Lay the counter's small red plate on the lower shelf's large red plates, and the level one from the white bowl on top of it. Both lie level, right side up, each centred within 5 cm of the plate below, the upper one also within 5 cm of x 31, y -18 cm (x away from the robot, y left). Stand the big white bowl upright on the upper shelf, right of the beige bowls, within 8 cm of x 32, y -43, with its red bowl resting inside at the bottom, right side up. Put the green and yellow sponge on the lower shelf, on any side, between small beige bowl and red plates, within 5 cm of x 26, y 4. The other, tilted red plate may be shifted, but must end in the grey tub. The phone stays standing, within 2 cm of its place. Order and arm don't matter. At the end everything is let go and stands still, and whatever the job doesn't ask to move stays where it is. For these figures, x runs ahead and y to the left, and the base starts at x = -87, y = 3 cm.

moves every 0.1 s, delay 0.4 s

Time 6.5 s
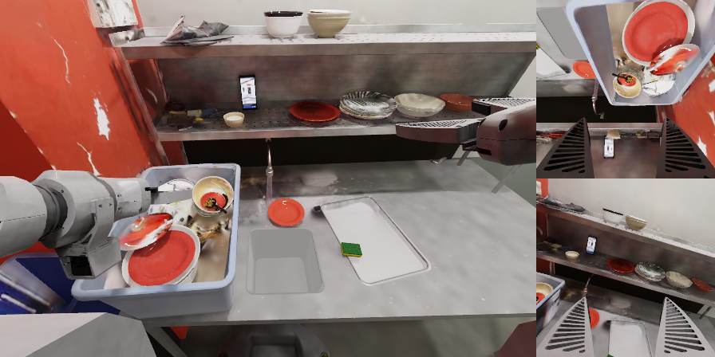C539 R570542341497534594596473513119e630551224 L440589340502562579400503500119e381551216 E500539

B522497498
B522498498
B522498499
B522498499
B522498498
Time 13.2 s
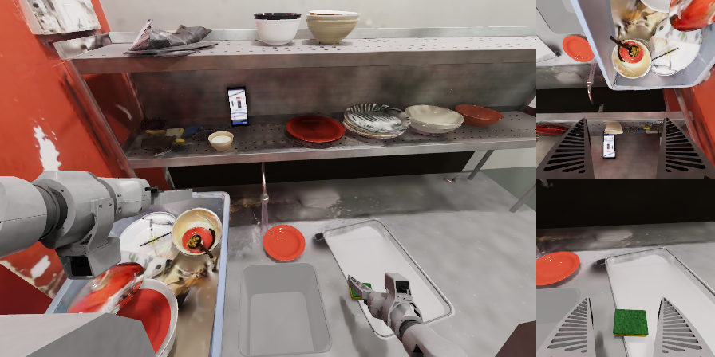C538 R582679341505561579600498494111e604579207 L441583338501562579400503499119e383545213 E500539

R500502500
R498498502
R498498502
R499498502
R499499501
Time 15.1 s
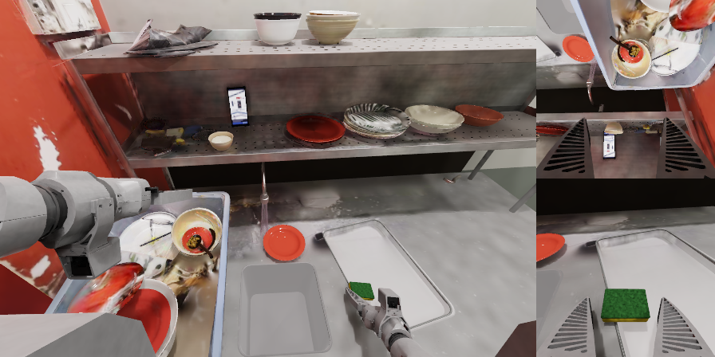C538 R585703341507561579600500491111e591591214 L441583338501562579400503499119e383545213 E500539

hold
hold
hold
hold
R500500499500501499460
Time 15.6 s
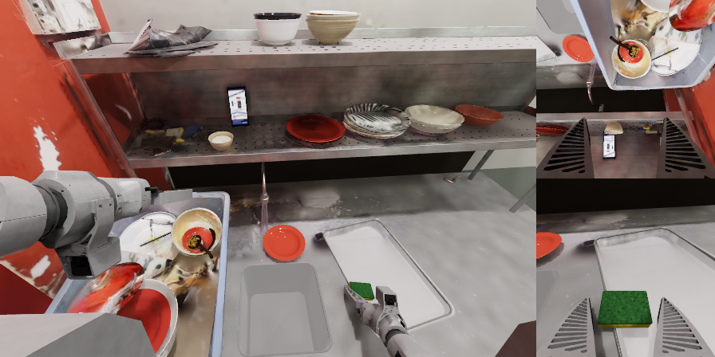C538 R585705344507561579600500491111e589593217 L441583338501562579400503499119e383545213 E500539

R501501499500501499460
R500501499500500500476
hold
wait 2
R500490502
R498481503
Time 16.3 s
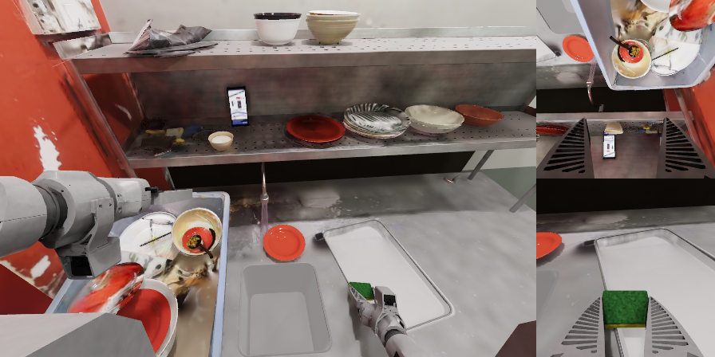C538 R585705344508561579600499490071e589593217 L441583338501562579400503499119e383545213 E500539

R498470503501500500500
R497464502
R497462502501500500500
R496463501
R497473499
R497480499
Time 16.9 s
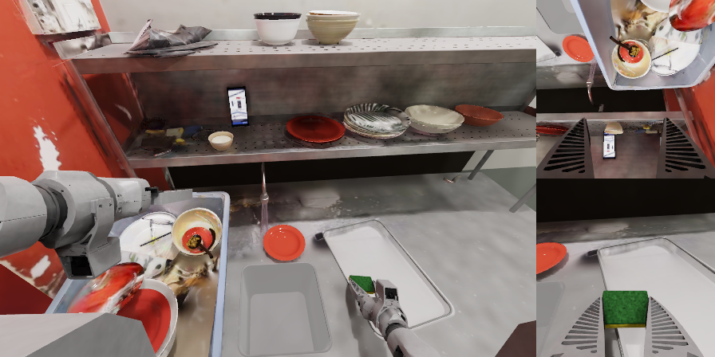C538 R584695347508559580600499491071e593590214 L441583338501562579400503499119e383545213 E500539

R499492498
R500499498
R501503497
R501502498
R501502498
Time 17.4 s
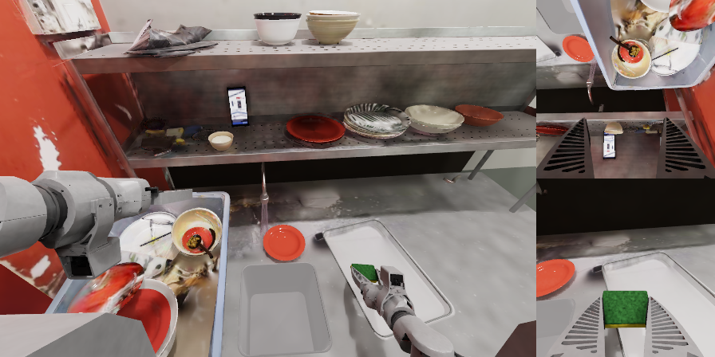C538 R582680348508558581600499491071e599585211 L441583338501562579400503499119e383545213 E500539

R501501499
hold
hold
hold
R494492505501497500500
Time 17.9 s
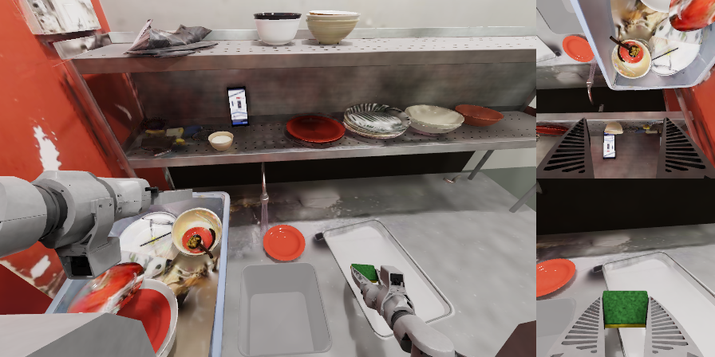C538 R582680348508558581600499491071e600584211 L441583338501562579400503499119e383545213 E500539

R487484511501494500500
R476472520500488500500
R469464526500484500500
R463455532501481500500
R460452533501480500500
R459449535501480499500
R460449535501480499500
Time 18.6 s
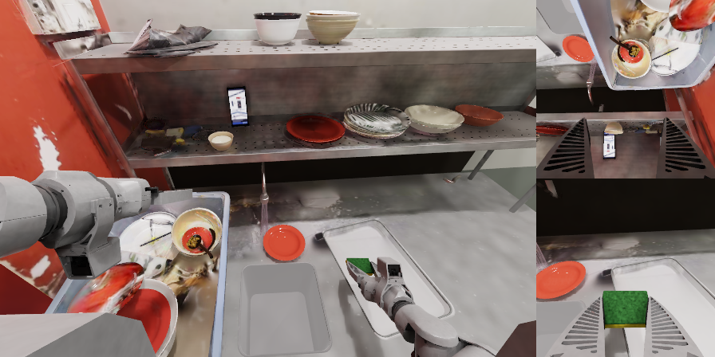C538 R576673353499558581600500502071e605582214 L441583338501562579400503499119e383545213 E500539

R461446536502480500500
R463445536502481500500
R465446535502483499500
R467447533503484499500
R468449530503485500500
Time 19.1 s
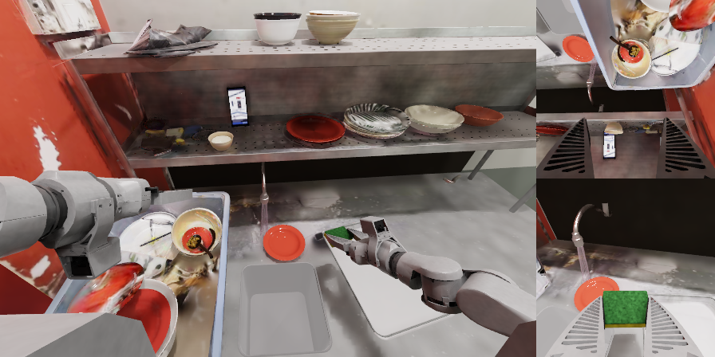C538 R558653366474559577595500531071e617577228 L441583338501562579400503499119e383545213 E500539

R472451529502487500500
R473449528502489501500
R473446528503490501500
R472440526503492501500
R472434525503495502500
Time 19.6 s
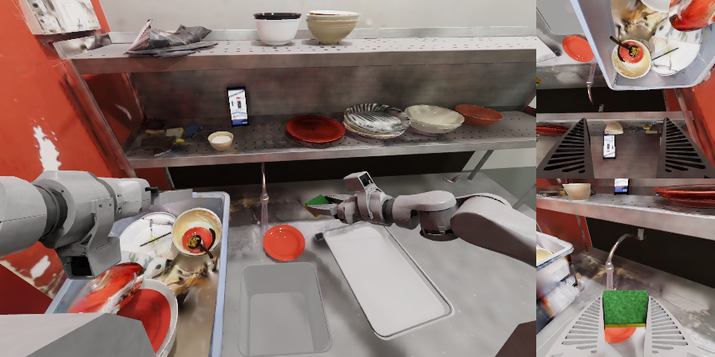C538 R538627381451557565580500560071e621574253 L441583338501562579400503499119e383545213 E500539

R468439529503497502500
R466449533
R462459542502501501500
R459466548502503501500
R456479554500504500500
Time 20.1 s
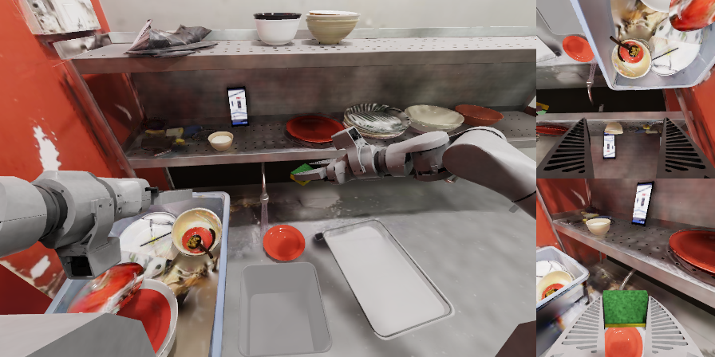C538 R525602392441555559571500570071e615572275 L441583338501562579400503499119e383545213 E500539

R456487559500505499500
R456493558500505498500
R457497555499505498500e449475539
R464500545499504499500e458475530
R472496538500503500500
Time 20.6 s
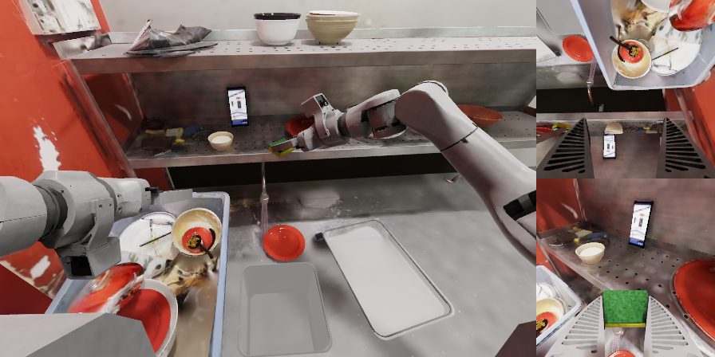C538 R507590413444556562574500567071e595570300 L441583338501562579400503499119e383545213 E500539

R481503527500502499500
R484507519500501499500
R490506511
R495504506
R498501503
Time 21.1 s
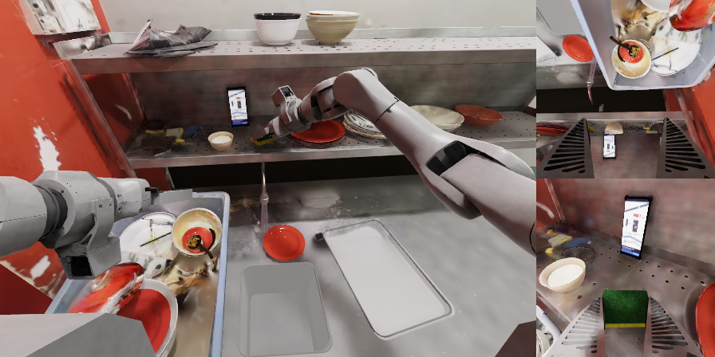C538 R491594434451560563579500561071e574562315 L441583338501562579400503499119e383545213 E500539

R499500502
R499499502
R499499502
R499499502
hold
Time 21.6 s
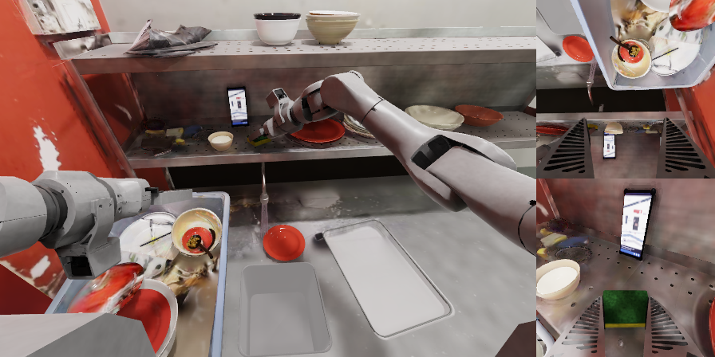C538 R488597438452561563579500561070e569560317 L441583338501562579400503499119e383545213 E500539

hold
hold
R500499500500500499522
R500499500500500499522
R501499500500500500514
R502501500
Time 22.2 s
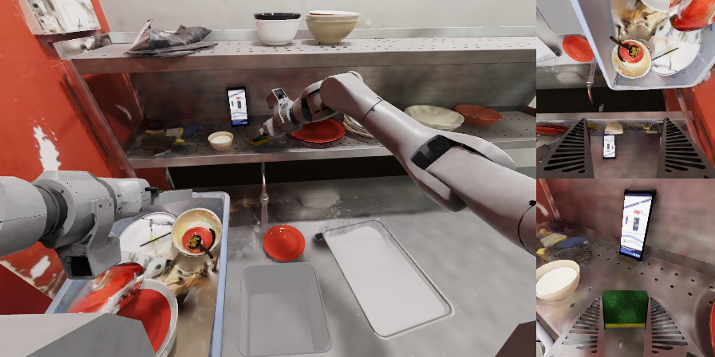C538 R487597438452560564579500561070e568560317 L441583338501562579400503499119e383545213 E500539

hold
hold
hold
R506496491501499500500
R511492482502499501500
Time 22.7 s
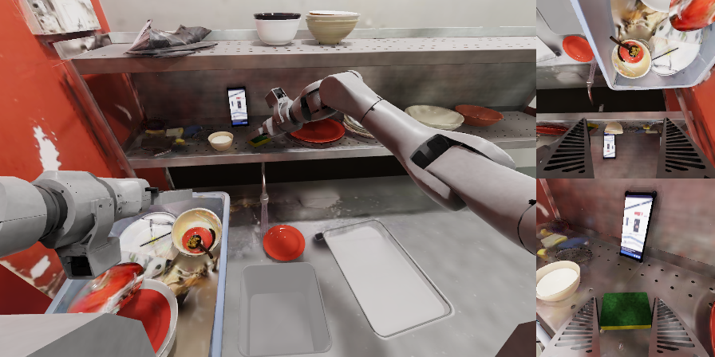C538 R487596438452560564579499561092e568560317 L441583338501562579400503499119e383545213 E500539

R517490469503497501500
R519493459503495501500
R521495450504493499500
R521498444504491498500
R519508444505490496500
R518517447507490494500
R517533453512491492500
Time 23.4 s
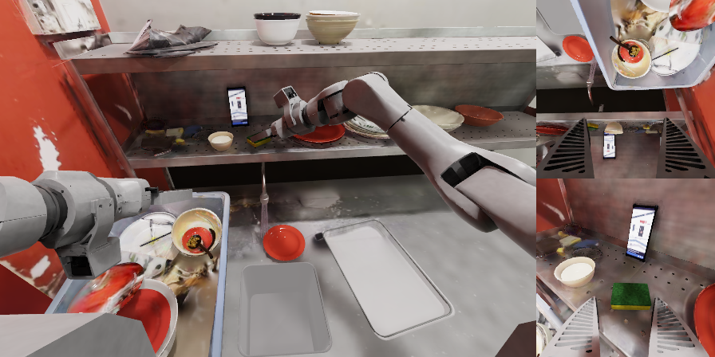C538 R492591428448556564576497564092e580566312 L441583338501562579400503499119e383545213 E500539

R518547457515491489500
R515562460515492487500
R515563468516494487500
R512565473515496487500
R511565476515496487500
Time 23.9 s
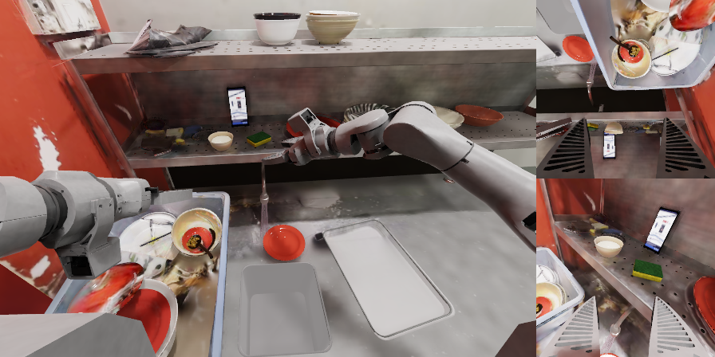C538 R502597401443551564563477575092e605572291 L441583338501562579400503499119e383545213 E500539

R510564479515497486500
R512565479514498485500
R510564478513498485500
R511564478513498484500e483522476
R511563477512498483500e480524477
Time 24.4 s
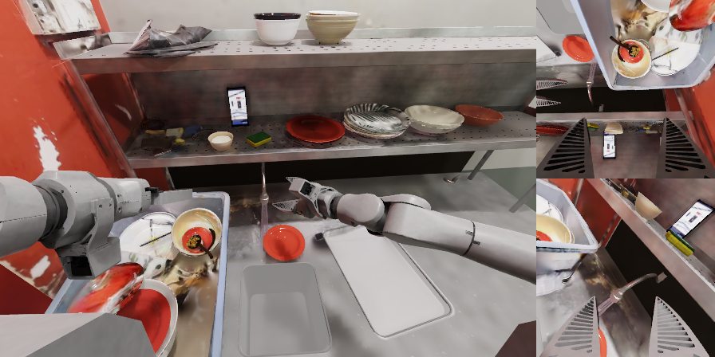C538 R510630388449545573545441567092e614577270 L441583338501562579400503499119e383545213 E500539

R510567471510498483500
R512564472510498482500
R515562475510499482500
R513554478508500484500
R511548479507500485500
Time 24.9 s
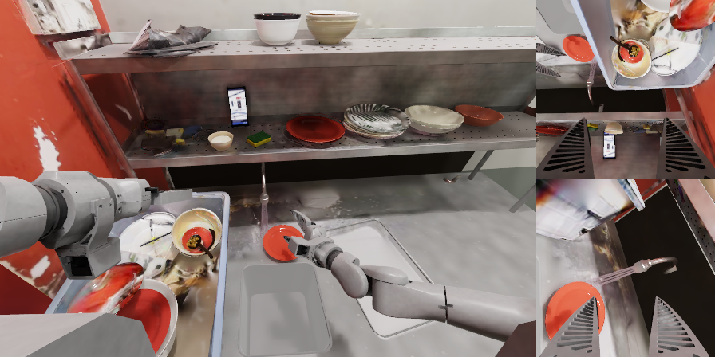C538 R517662378459539582521416550092e608586259 L441583338501562579400503499119e383545213 E500539

R508534484505499489500
R505526486503499492500
R502512494502500496500
R499505497
hold
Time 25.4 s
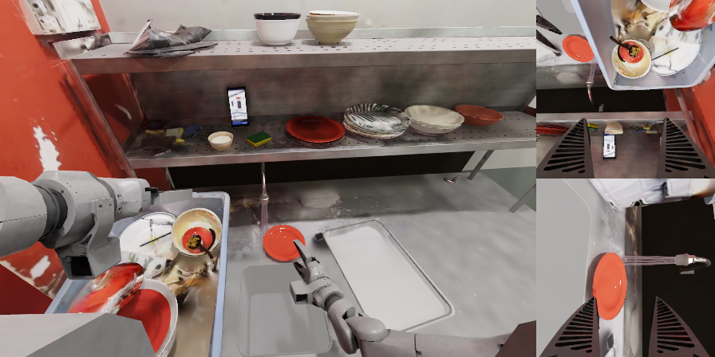C538 R524689367468536588494407536092e595595253 L441583338501562579400503499119e383545213 E500539

hold
hold
R500499499500500500460
R500500499500500500460
R499500499500500500460
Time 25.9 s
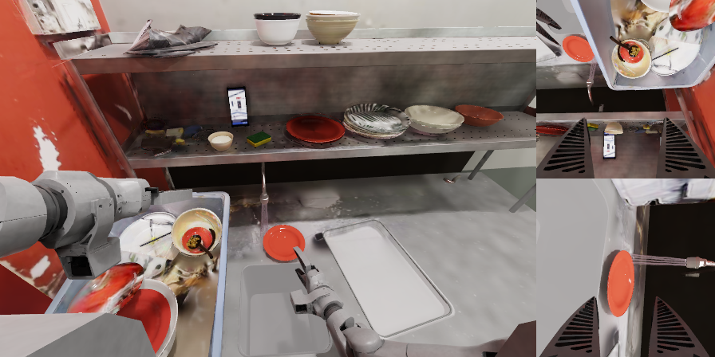C538 R525694365469536588489407534092e591597252 L441583338501562579400503499119e383545213 E500539

R500500499500500500475
R500500500500500500483
hold
hold
hold
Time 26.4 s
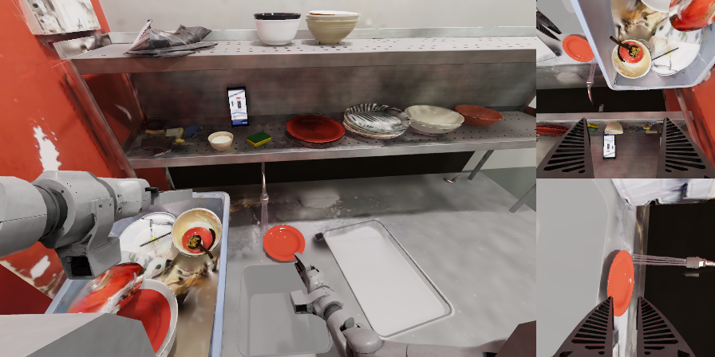C538 R525694365470536588489407534032e591597252 L441583338501562579400503499119e383545213 E500539

hold
R498510504
R496520507
R493525510
R491527512
R490519515
R489510517
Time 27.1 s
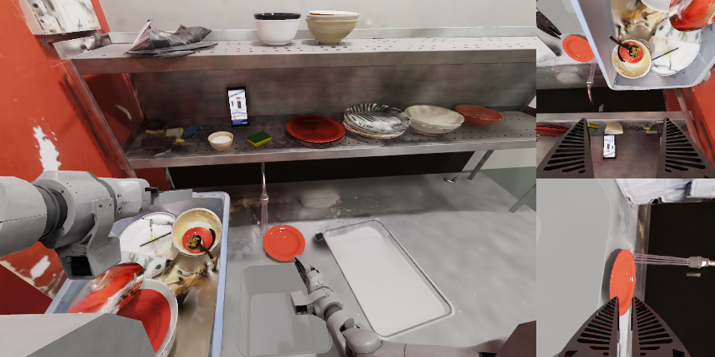C538 R525697365470536588488407534021e588598252 L441583338501562579400503499119e383545213 E500539

R491503519
R492501519
R494499512
R496499505
hold
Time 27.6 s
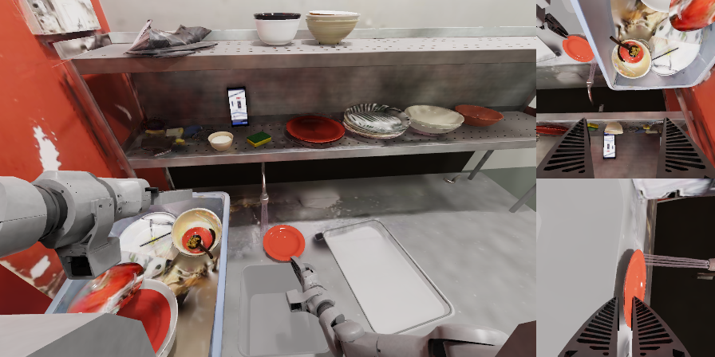C538 R522706371470536588487407534021e572601257 L441583338501562579400503499119e383545213 E500539

hold
hold
hold
hold
hold
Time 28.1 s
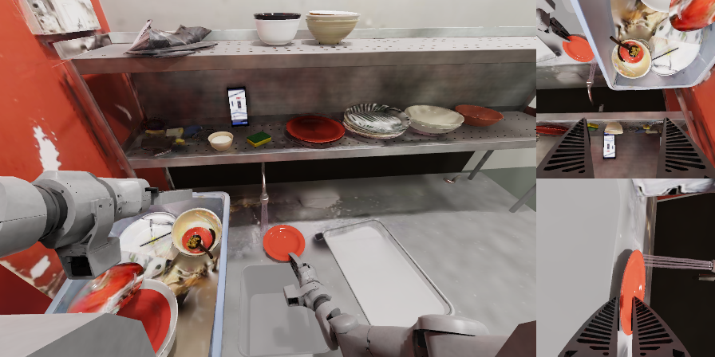C538 R521706375469536588488407534021e567601260 L441583338501562579400503499119e383545213 E500539

hold
R500500501500500500479
R500500500500500500479
R500499500500500500495
hold
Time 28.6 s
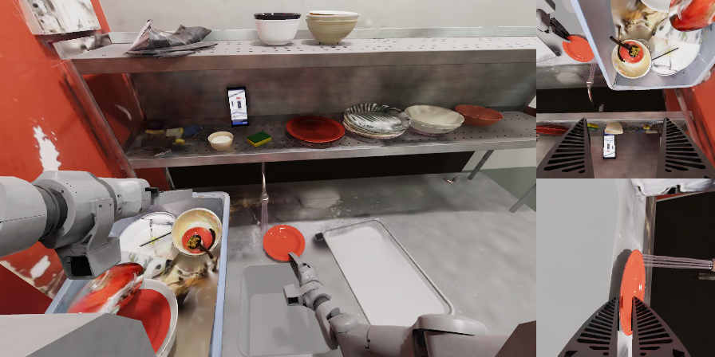C538 R521706375469536588489407534021e567601260 L441583338501562579400503499119e383545213 E500539

R502501500
R503495499
R504488498
R505479495501499501496
R507475494503497501497
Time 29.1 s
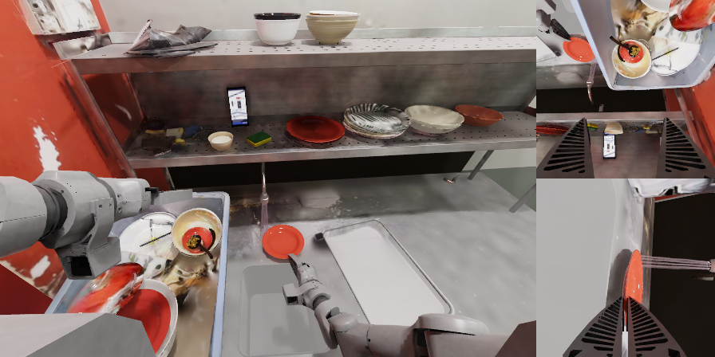C538 R520706375469535588489406534004e568601260 L441583338501562579400503499119e383545213 E500539

R511468491505496501497
R514462489507495501497
R517460486509493502497
R519461485510492503497
R514470487508493503497
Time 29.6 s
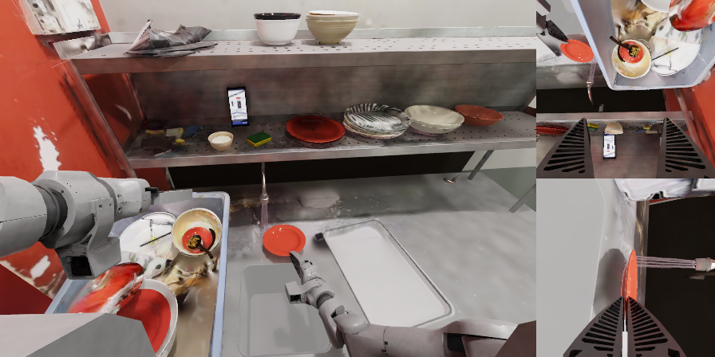C538 R521697374467533588490406532004e581599258 L441583338501562579400503499119e383545213 E500539

R509478489506495503497
R503487493503497502497
R499494496
R496497498
R496498498
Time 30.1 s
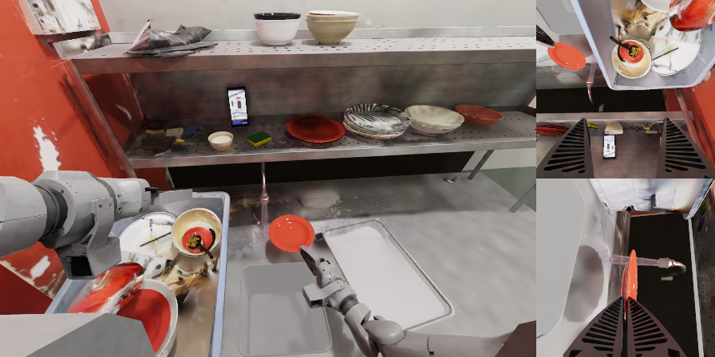C538 R530681369457520588492402518003e597594254 L441583338501562579400503499119e383545213 E500539

R496498498
R497498499
R498498500
R499498500
hold
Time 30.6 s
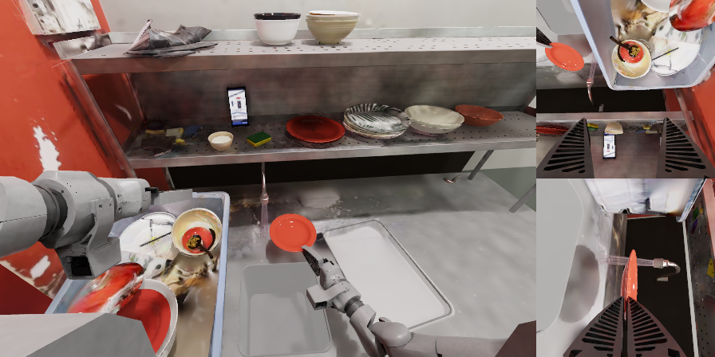C538 R530679367456518588493402517003e600593253 L441583338501562579400503499119e383545213 E500539

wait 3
R501488500501496500497
R503477500501492500497
R508461502502488500497
R511449504502485501497
R514438506502483501497
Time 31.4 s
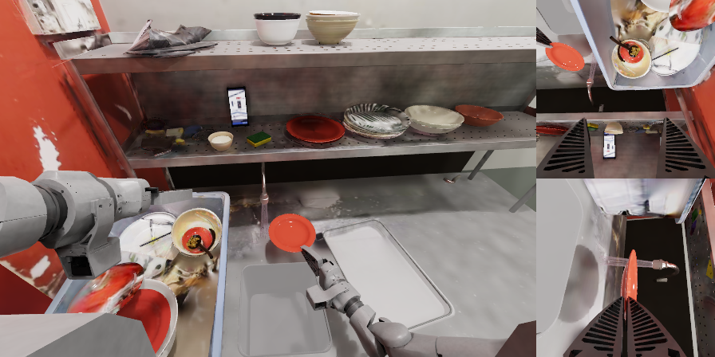C538 R529678367454517587493402516003e601591253 L441583338501562579400503499119e383545213 E500539

R514433508503481501497
R514430510503481501497e528462510
R514428514503483501497e520467510
R511432512501484500497
R510432514501485500497
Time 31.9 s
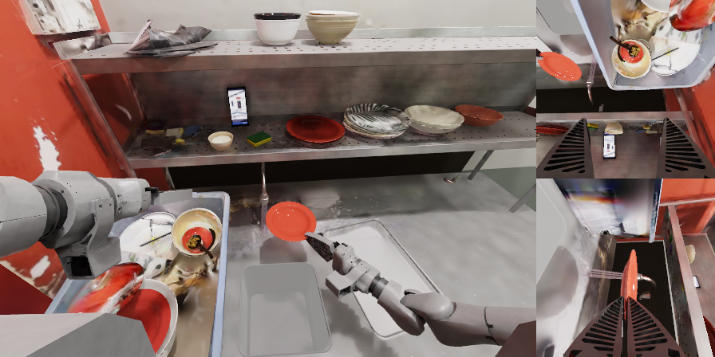C538 R531658366436514576493401512003e616579257 L441583338501562579400503499119e383545213 E500539

R510428523502487500497
R508431526501489500497
R506432533501492499497e495494529
R506433539501495499497e491497532
R508445542499500500497
